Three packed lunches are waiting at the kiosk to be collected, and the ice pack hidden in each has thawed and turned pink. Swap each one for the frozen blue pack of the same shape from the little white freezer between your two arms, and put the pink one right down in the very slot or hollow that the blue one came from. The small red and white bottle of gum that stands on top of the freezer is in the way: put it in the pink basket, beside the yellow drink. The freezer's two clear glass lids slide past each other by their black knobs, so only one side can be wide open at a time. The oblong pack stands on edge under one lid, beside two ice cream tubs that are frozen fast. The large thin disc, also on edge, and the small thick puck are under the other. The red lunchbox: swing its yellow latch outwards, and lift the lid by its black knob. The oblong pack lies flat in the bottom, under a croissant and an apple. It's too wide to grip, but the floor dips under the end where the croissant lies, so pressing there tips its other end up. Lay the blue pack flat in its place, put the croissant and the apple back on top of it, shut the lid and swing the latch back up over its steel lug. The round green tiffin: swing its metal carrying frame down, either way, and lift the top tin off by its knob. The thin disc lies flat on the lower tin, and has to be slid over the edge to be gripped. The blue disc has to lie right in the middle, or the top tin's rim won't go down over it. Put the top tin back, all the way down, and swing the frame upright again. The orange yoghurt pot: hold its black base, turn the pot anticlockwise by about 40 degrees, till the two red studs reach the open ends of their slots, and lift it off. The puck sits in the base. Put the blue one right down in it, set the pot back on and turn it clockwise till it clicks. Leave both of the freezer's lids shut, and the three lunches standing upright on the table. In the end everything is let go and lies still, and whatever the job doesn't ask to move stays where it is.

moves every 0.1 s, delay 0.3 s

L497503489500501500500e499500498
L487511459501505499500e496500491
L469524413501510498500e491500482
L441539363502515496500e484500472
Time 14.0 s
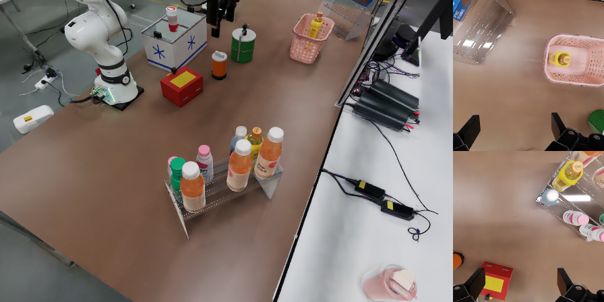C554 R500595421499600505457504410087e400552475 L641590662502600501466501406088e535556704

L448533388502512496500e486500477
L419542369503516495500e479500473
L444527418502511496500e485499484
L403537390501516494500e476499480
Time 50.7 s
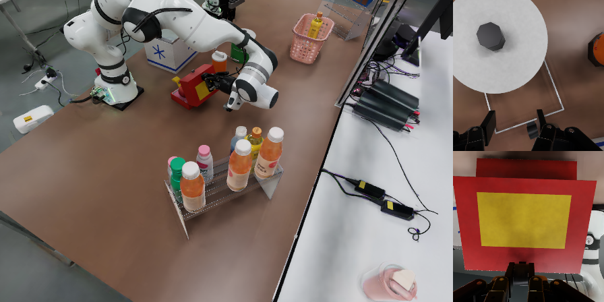C554 R482676477425520563436505423019e444596451 L510684594511599491439500421054e505551697

R498536487498499506490 L521480490501520502500
R496535489498499506490 L519481489501519502500
R495535489497499506490 L512484491501514502500
R495535489497499506490 L508487492501513502500
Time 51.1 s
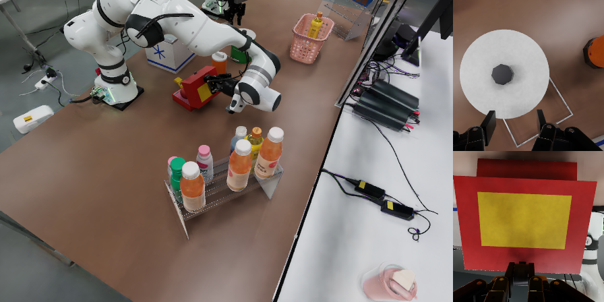C554 R485677475425519563436505423019e445600450 L522677591510599489423501436054e506550700

R494535489497499505490 L505489492501512502500
R494535490497499505490 L504491492501512503500
R493534492497499505490 L504492492501510503500
R492533494498499504490 L503493492501509503500
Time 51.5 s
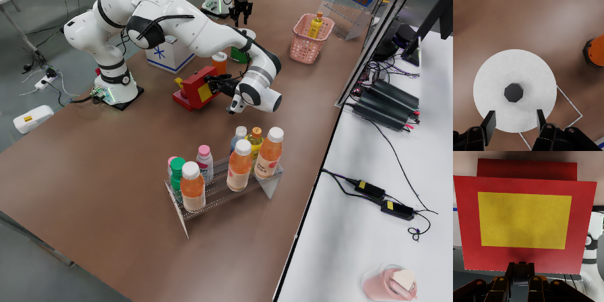C554 R485677475425519563436504423019e446601450 L528675590510599488417502445054e507550700

R491532496498499504490 L501494492501509503500
R490532497498499504490 L500495491501509504500
R490531499499499503490 L500495491501509504500
R491531500499499503490 L499496491501507504500
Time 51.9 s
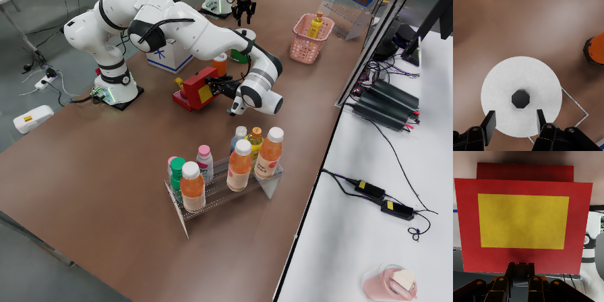C554 R486678473425519563436503423019e446603449 L532674589510599487413502451054e507550700

R491531501 L497497491501505504500
R491531501 L494498491501504504500
R491530501 L492498492501504504500
R491530501 L491498492501504504500
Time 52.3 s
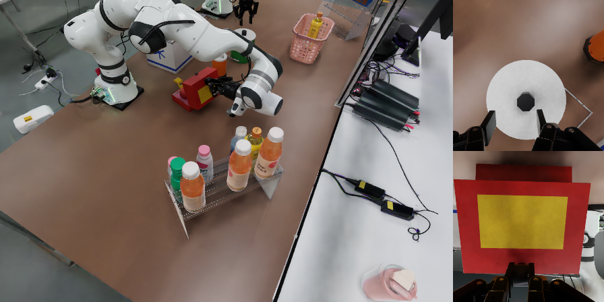C554 R486678472424518563436502423019e447604449 L534673589509599486410502456054e508550700

R491530501 L491498492501503504500
R491530501 L493498493501503503500
R491530501 L494499494
R491530501 L495500497
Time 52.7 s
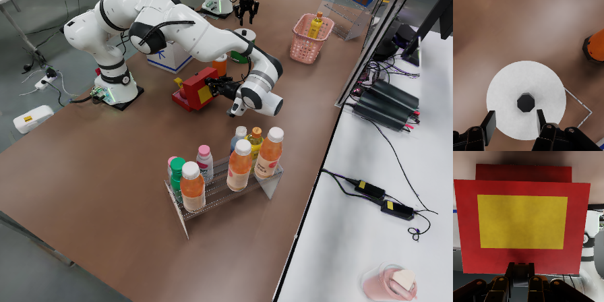C554 R486678472424518563436502423019e447605449 L534673588508599487410501457054e508550700

R491530501 L496501499
R491530501
R491530501
R491530501 L502499502
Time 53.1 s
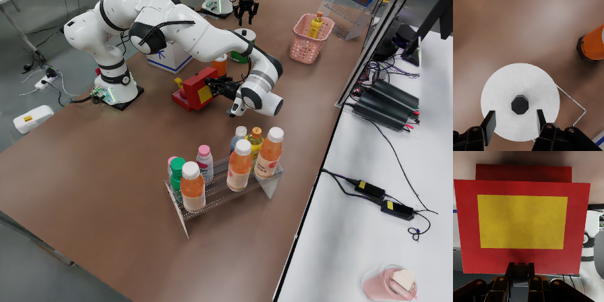C554 R486678472424518563436502423019e447605449 L532672586505599487409500459054e509551698

R491530501 L502499502
R491530501 L502499502
R491530501
R491530501
R500500500500500500490 L500500500
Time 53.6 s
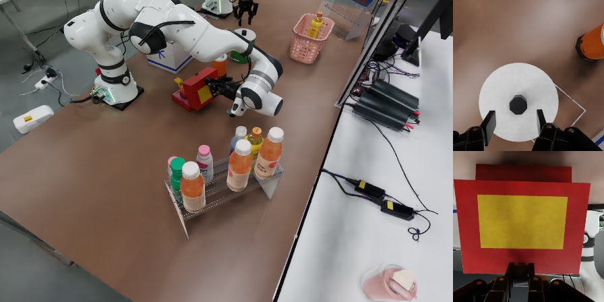C554 R486678472424518563436502423019e447605449 L532672586505599487409500459054e509551698

hold
hold
hold
R499500503
R499500503
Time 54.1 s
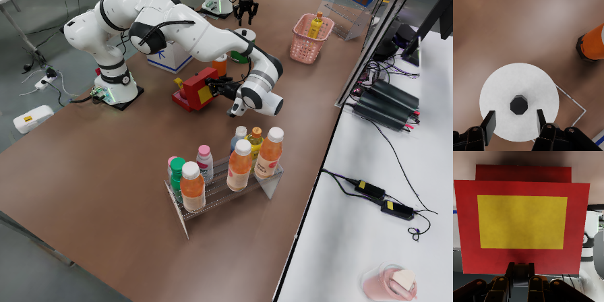C554 R486678472424518563437502423019e447605449 L532672586505599487409500459054e509551698

R499500503
R499500503501500501526
R499500503501500501526
R499500503501500501526
R499501503501500501517
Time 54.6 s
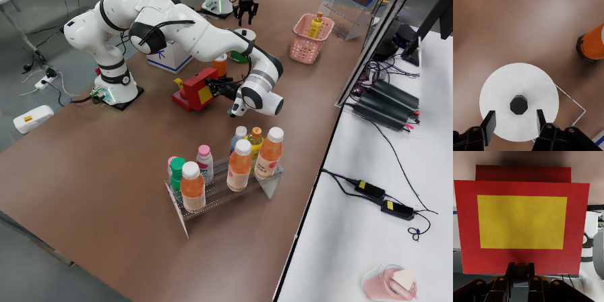C554 R486678472424519563437502423019e447605449 L532672586505599487409500459054e509551698

R500501503
R500501503
R500500502
hold
